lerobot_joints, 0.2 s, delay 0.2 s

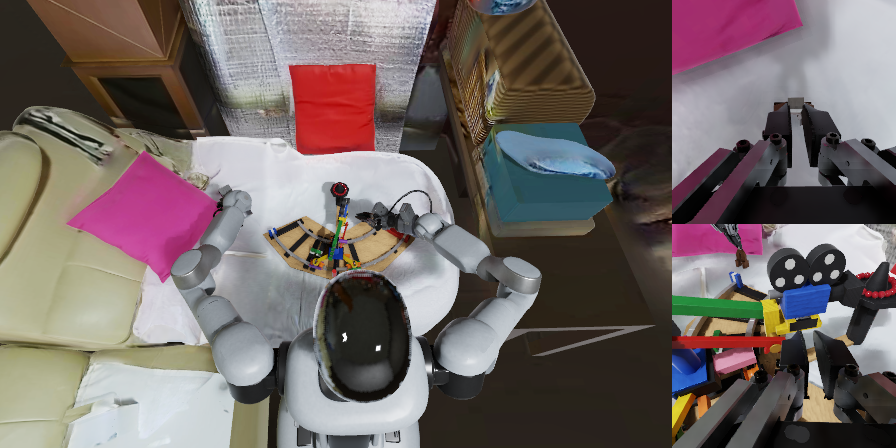R joints -8 45 -53 71 58 4 -30, 596 -61 195, 41 80 -44, 88 -48 -5, 11. L joints 2 -55 49 -44 -117 27 -48, 662 462 86, 32 30 -90, 59 -80 -6, 12. Camera -80 34 1396, 47 -1 -88, -2 -100 -1
{"right_j1.pos": -8.3, "right_j2.pos": 45.4, "right_j3.pos": -53.5, "right_j4.pos": 70.5, "right_j5.pos": 58.2, "right_j6.pos": 4.3, "right_j7.pos": -30.2, "right_grip.pos": 11, "left_j1.pos": 1.5, "left_j2.pos": -54.6, "left_j3.pos": 48.8, "left_j4.pos": -44.3, "left_j5.pos": -117.1, "left_j6.pos": 26.5, "left_j7.pos": -48.1, "left_grip.pos": 12}

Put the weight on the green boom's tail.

{"right_j1.pos": -8.3, "right_j2.pos": 45.4, "right_j3.pos": -53.5, "right_j4.pos": 70.5, "right_j5.pos": 58.2, "right_j6.pos": 4.3, "right_j7.pos": -30.2, "right_grip.pos": 12, "left_j1.pos": -0.8, "left_j2.pos": -51.0, "left_j3.pos": 47.3, "left_j4.pos": -50.8, "left_j5.pos": -119.3, "left_j6.pos": 28.0, "left_j7.pos": -53.0, "left_grip.pos": 0}
